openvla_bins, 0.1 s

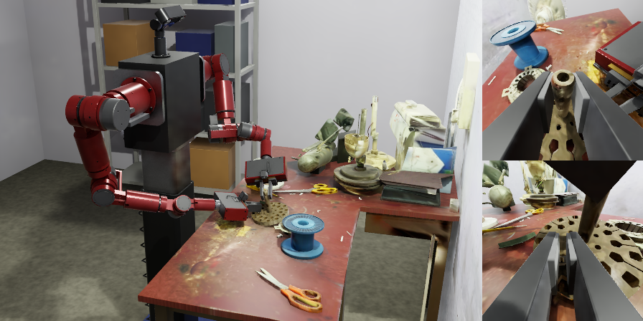R 57 168 1923, 93 7 35, 31 34 -89, 6. L 89 121 1887, -3 79 -61, -97 13 21, 17. Camera 860, 0 -94 -34

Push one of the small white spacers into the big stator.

127 127 126 128 128 128 16 128 128 128 128 128 128 24
